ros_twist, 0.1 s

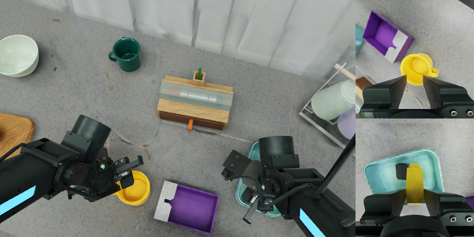R 382 -159 74, 21 -1 -98, -90 38 -20, 32. L 301 143 111, 9 -33 -94, -51 80 -33, 31. Camera 210 0 780, 38 9 -92, 24 -97 0

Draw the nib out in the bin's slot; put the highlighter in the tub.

right_twist: {linear: {x: 0.000, y: 0.000, z: 0.000}, angular: {x: 0.00, y: 0.00, z: 0.00}}
right_gripper: {position: 0.000}
left_twist: {linear: {x: 0.000, y: 0.000, z: 0.000}, angular: {x: 0.00, y: 0.00, z: 0.00}}
left_gripper: {position: 0.032}
